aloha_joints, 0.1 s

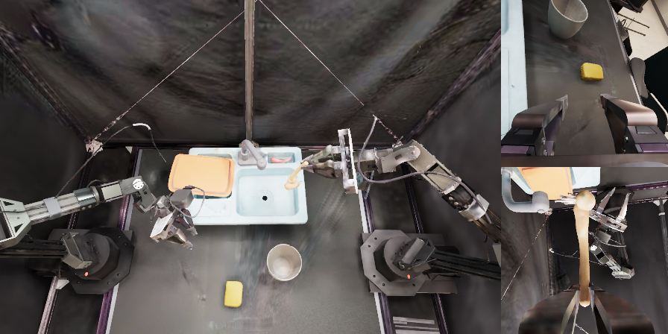R joints -44 -30 21 -131 -54 -49, 149 -132 412, 3 91 -41, -99 7 8, 8. L joints 36 -18 49 124 -62 -116, 34 160 167, -47 -61 -64, -87 18 47, 40. Camera -174 3 1055, 44 -1 -90, 1 -100 1
[0.637, -0.308, 0.852, 2.162, -1.076, -2.021, 0.59, -0.768, -0.529, 0.361, -2.280, -0.938, -0.859, 0.11]

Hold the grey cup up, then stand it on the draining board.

[0.511, -0.234, 0.747, 2.208, -1.013, -2.060, 0.58, -0.768, -0.529, 0.361, -2.280, -0.938, -0.859, 0.00]
